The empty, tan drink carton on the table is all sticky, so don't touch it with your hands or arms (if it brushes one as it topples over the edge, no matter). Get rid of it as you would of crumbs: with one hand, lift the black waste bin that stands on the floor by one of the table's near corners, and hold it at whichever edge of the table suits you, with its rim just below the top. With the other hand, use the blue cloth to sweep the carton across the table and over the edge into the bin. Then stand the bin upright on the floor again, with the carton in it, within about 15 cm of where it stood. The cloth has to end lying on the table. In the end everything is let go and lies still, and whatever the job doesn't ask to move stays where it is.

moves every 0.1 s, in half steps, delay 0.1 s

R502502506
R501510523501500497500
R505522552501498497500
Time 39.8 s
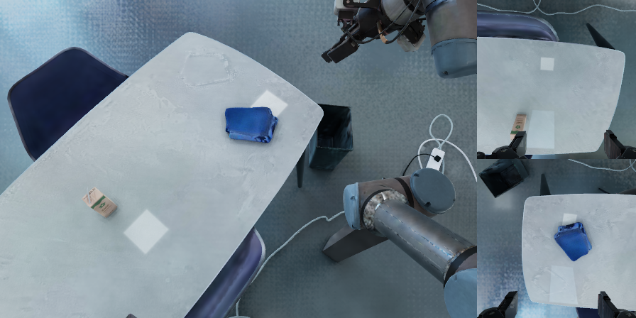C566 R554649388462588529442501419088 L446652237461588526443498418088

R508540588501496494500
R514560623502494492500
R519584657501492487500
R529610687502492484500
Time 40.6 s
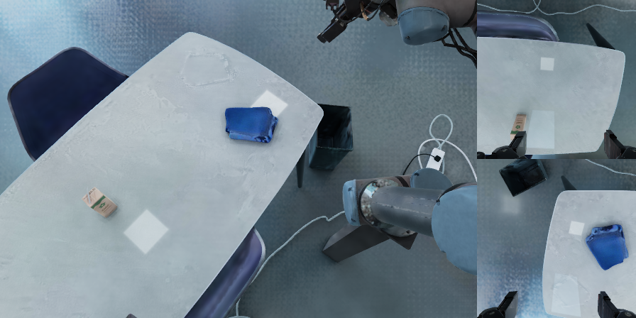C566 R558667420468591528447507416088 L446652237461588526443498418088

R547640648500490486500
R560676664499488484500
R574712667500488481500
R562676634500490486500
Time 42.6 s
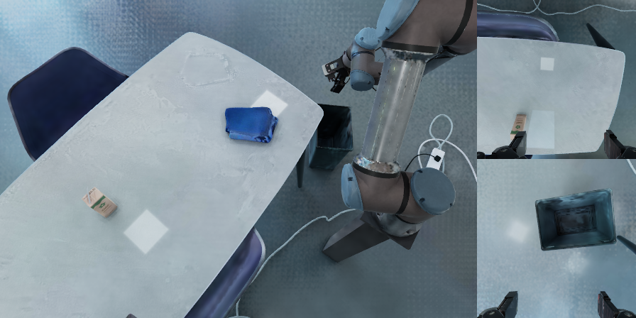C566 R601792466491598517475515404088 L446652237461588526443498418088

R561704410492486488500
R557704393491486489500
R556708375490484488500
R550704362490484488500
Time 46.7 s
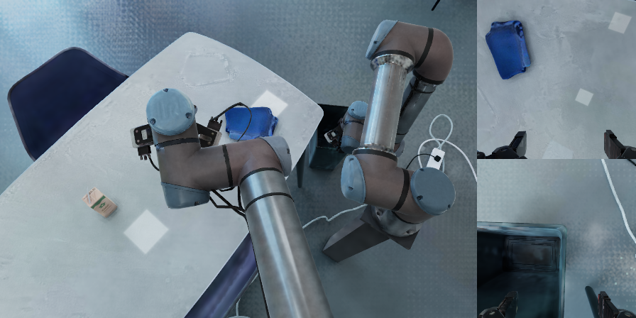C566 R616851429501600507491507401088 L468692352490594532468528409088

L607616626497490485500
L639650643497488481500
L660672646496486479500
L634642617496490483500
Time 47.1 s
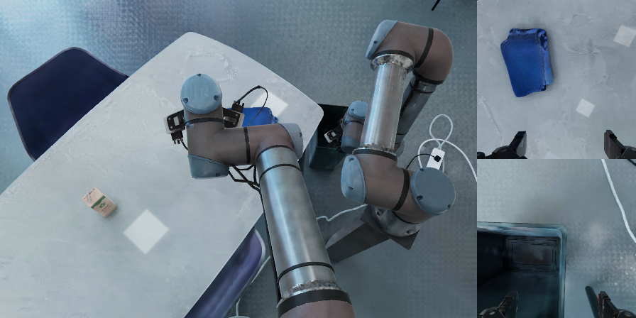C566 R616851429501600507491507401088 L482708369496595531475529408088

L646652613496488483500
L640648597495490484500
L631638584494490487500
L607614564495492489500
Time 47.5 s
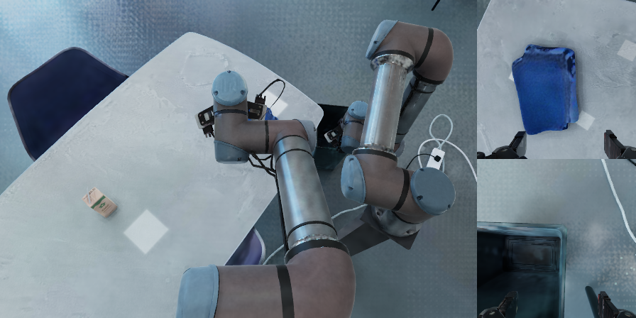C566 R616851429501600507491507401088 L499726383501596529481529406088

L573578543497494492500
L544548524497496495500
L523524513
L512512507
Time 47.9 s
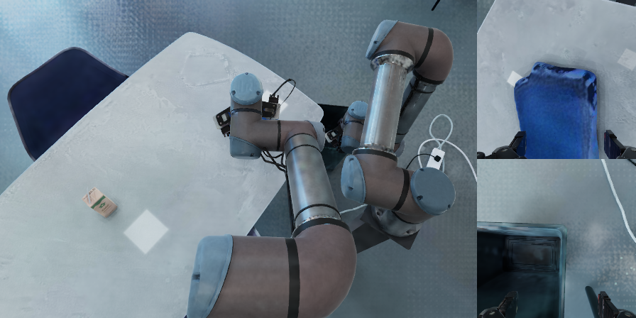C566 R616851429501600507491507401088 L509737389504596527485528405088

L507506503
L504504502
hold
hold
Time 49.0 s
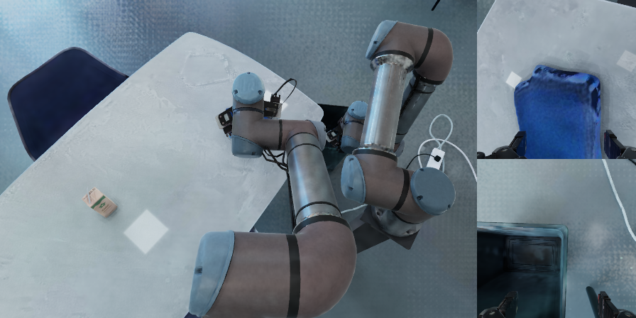C566 R617852429501600507491507401088 L511739390504596527486527405088

R501542494 L497522499
R501544494 L499524498
R501546494 L499524498500498500500
R499548496 L499524498
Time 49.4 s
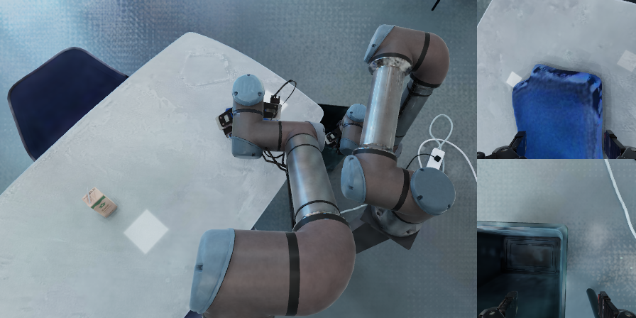C566 R617857429501600507491507401088 L511741390504596527486527405088

R499546496500502500500 L497524499
R499544496 L497522499
R499534496 L497518499
R499532496 L499516498
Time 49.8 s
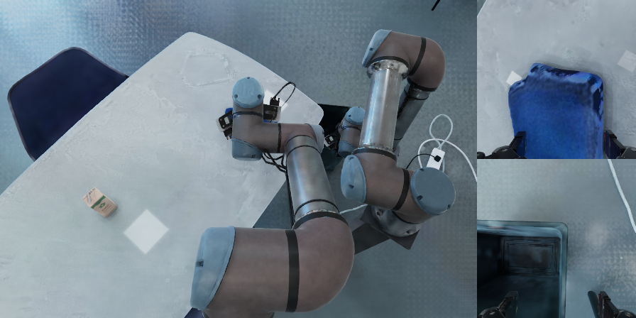C566 R617862429501600507491507401088 L511743390504596527486527405088

R499530496 L499516498
R499528496 L499516498
R501528497 L499516498
R501526497 L499516498
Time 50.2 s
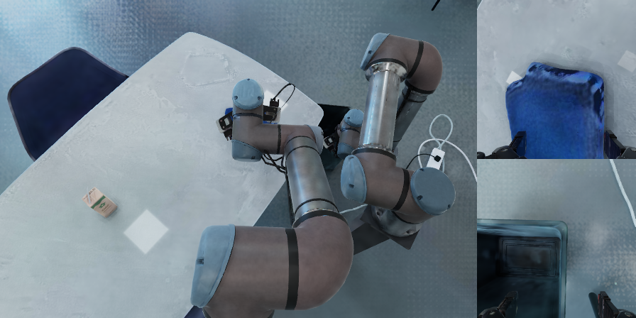C566 R617865429501600507491507401088 L511745390504596527486527405088

R501524497 L498516497
R499522496 L498514497
R499520496 L498512497
R499518496 L499510498
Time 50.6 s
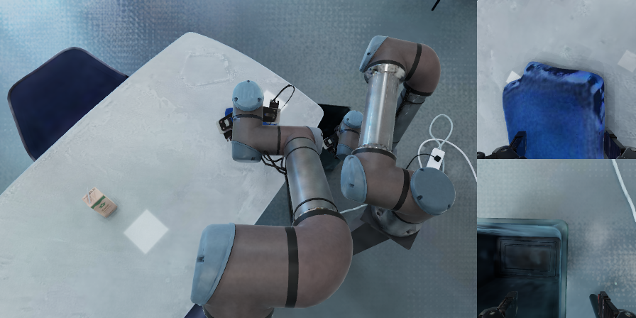C566 R617868429501600507491507401088 L511746390504596527486527405088

R499518496 L499510498
R501516497 L499508498
R501516497 L499508498
R501514497 L499506498
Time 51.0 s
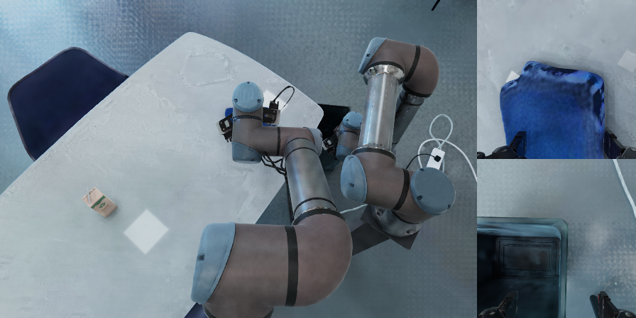C566 R617870429501600507491507401088 L511747390504596527486527405088

R499512496 L499506498
R499512496 L499504498
R499512496 L499504498
R499512496 L499504498
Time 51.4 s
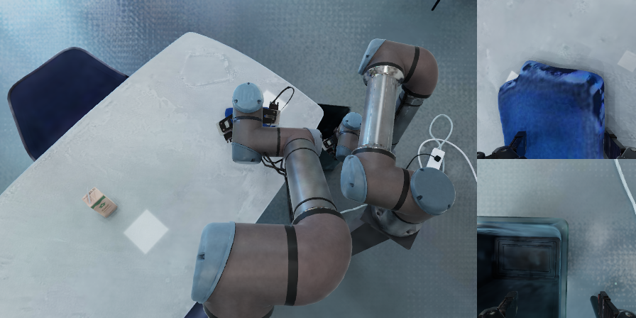C566 R617871429501600507491508401088 L511748390504596527486527405088

R499512496 L499504498
R499510496 L499504498
R501510497 L498504501
R501510497 L498504501
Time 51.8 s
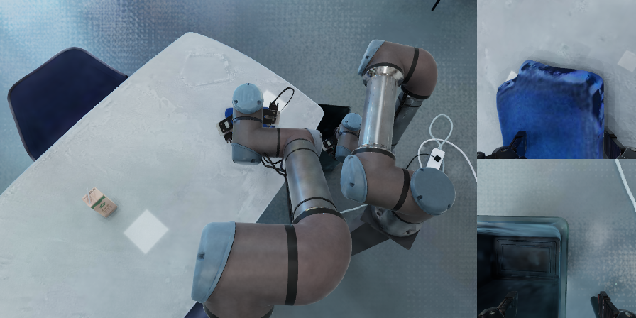C566 R617872429501600507491507401088 L511749390504596527486527405088

R501510497 L498504501
R499510496
R499508496
R499508496
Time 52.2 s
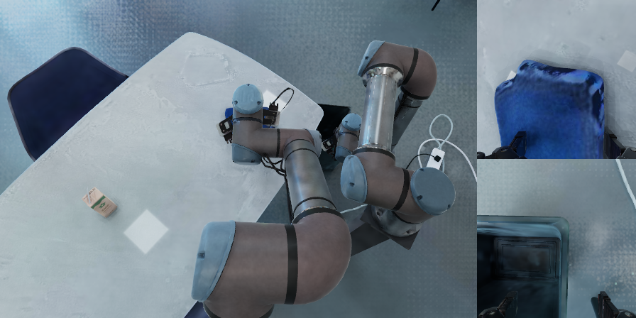C566 R617873429501600508491508401088 L510749390504596527486527405088

R499506496
R499504496
R499504496
hold
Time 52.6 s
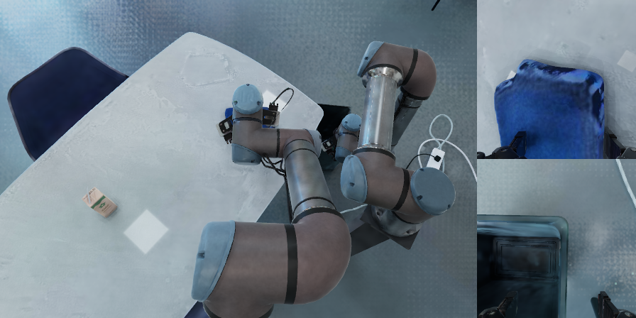C566 R617873429501600507491507401087 L510750390504596527487527405088

hold
hold
hold
hold
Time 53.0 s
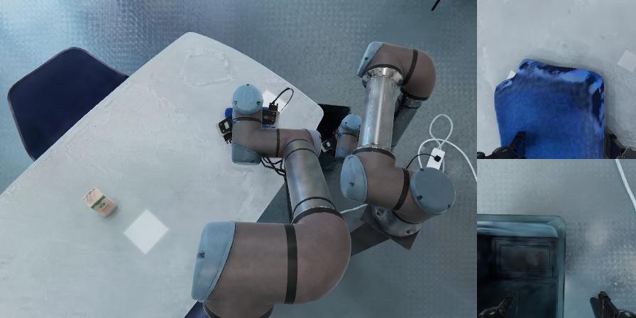C566 R617874428501600507491507401087 L510749390504596527487527405088

R501498502500500500460 L502500499500500500460
R501498502500500500460 L502500499500500500460
R501498502500500500460 L502500499500500500460
hold
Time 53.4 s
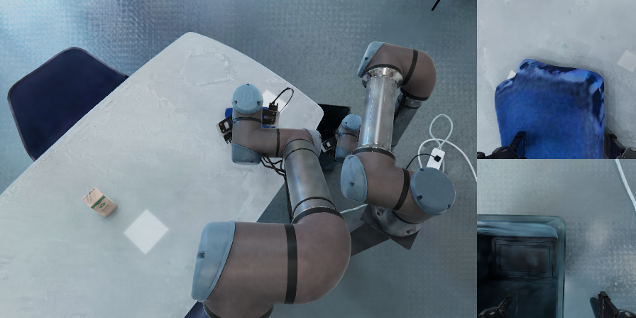C566 R617874428501600507491507401082 L510749390504596527487527405081

R499498503500500500460 L502500499500500500460
R499498503500500500460 L501506497500500500460
R499498503500500500460 L501506497500500500460
R500500500500500500460 L499506496498500501460
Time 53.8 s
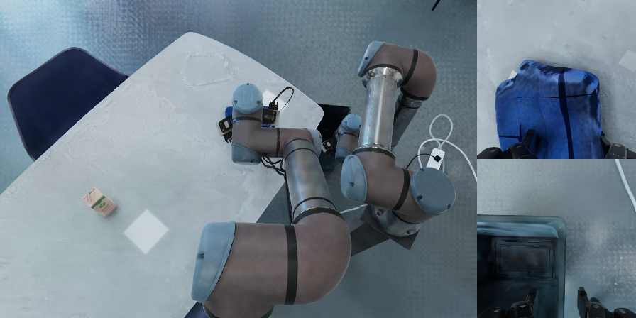C566 R617874428501600507491507401044 L510748391504596528487528405068

R500500500500500500460 L500504493498500501460
R499500498500500500472 L501500490498500501460
R499500498500500500487 L501502490497500499460
R499500498500500500492 L502504492497500499460
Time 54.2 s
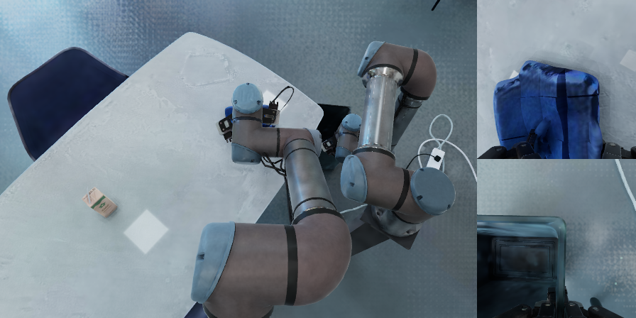C566 R617874428501600507491507401007 L510748391504596528487529405061

R500500500500500500494 L503504493497500499460
R500500500500500500494 L501504494498500501460
R500500500500500500494 L501504494498500501460
L499504496498500501460
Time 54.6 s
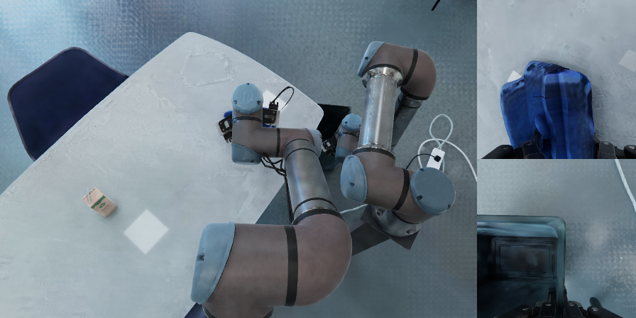C566 R617874428501600507491507401006 L510748391504596528487528405050

L501506494498500501460
L501504494497500499460
L501502494497500499466
L501502494497500499466
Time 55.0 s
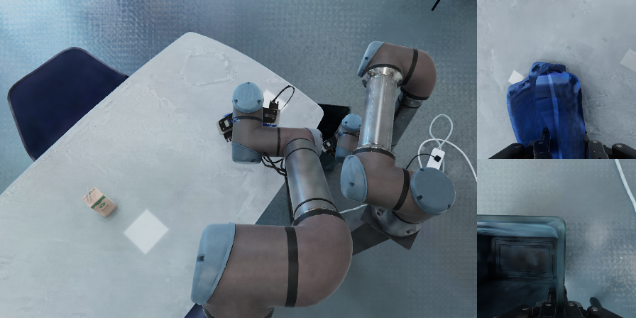C566 R617874428501600507491507401006 L510747391504596528486529405035

L501502494497500499466
L501502494
L499502496
L499502496
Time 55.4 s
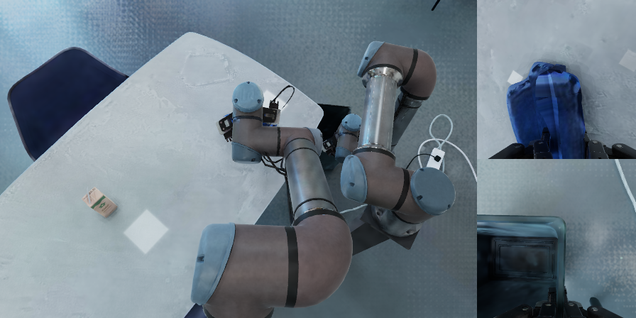C566 R617874428501600507491507401006 L510747391504596528486528405035

L501502497
R500488500 L501490497
R500476500 L501478497
R501472502 L499476498
R501464502 L500464500
R501460502 L500456500
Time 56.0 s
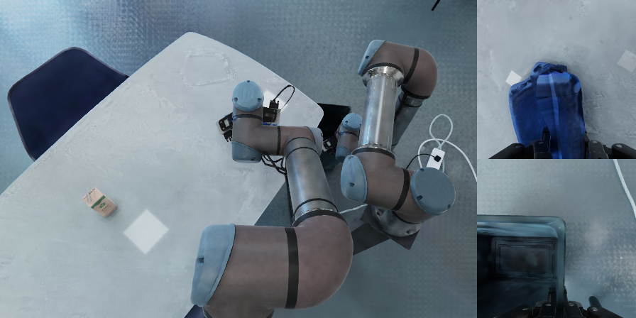C566 R617872428501600507491507401006 L510746390504596527486527405034

R501456502 L500452500
R501452502 L500448500
R501450502 L500446500
R501454502 L499450503
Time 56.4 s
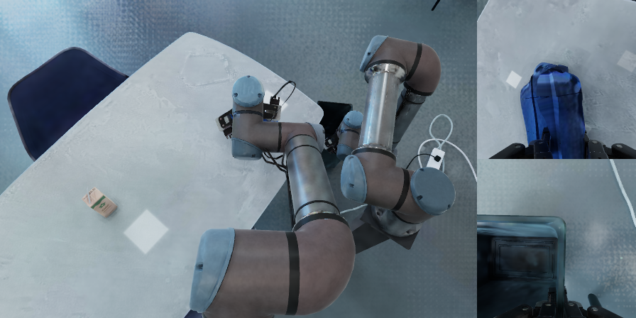C566 R617867428501600507491507401006 L510741390504596527486527405034

R500466500 L499462503
R500478500 L499472503
R500488500 L500482500
R500494500 L500488500
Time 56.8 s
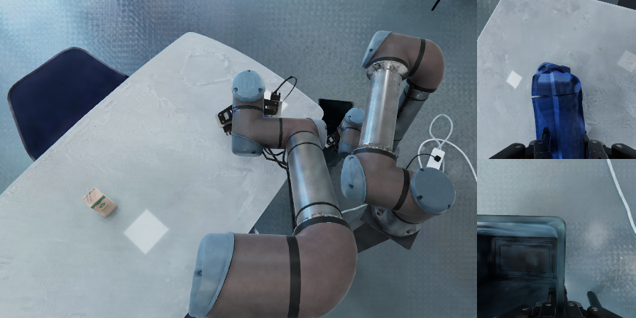C566 R617862428501600507491507401006 L510736390504596527486527405034

L500492500
L500494500
L500496500
hold
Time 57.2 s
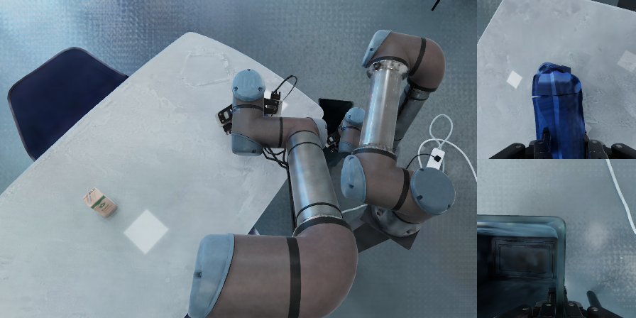C566 R617862428501600507491507401006 L510735390504596527486527405034

hold
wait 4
R500492507
R497470521500492500494
R493434540500482500494
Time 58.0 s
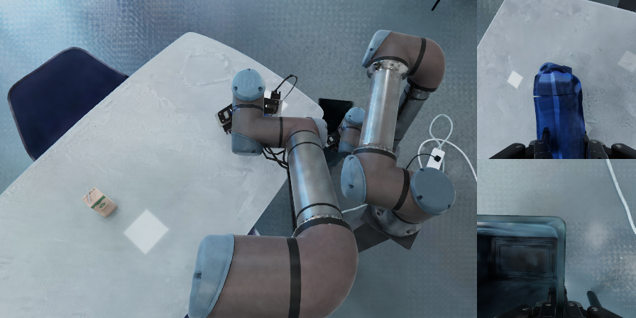C566 R617861428501600507491507401006 L510735390504596527487528405034

R485388565500468500494
R475342579500456500494
R464300588500444500494
R452262584500434500494
